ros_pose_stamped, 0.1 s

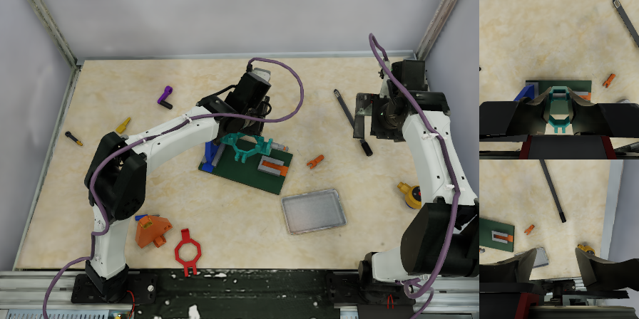R 327 -332 179, 49 -4 -87, -8 -100 0, 86. L 405 -33 122, 64 -24 -73, -33 -94 2, 32. Camera -167 -35 953, 49 4 -87, 1 -100 -4
right_pose: {position: {x: 0.3273, y: -0.3316, z: 0.1791}, orientation: {x: 0.966, y: -0.040, z: 0.257, w: 0.011}}
right_gripper: {position: 0.0860}
left_pose: {position: {x: 0.4050, y: -0.0331, z: 0.1220}, orientation: {x: 0.916, y: -0.151, z: 0.364, w: 0.073}}
left_gripper: {position: 0.0320}

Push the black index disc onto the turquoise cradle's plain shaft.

right_pose: {position: {x: 0.3274, y: -0.3316, z: 0.1790}, orientation: {x: 0.966, y: -0.040, z: 0.257, w: 0.012}}
left_pose: {position: {x: 0.4075, y: -0.0276, z: 0.1197}, orientation: {x: 0.915, y: -0.158, z: 0.366, w: 0.067}}
left_gripper: {position: 0.0000}
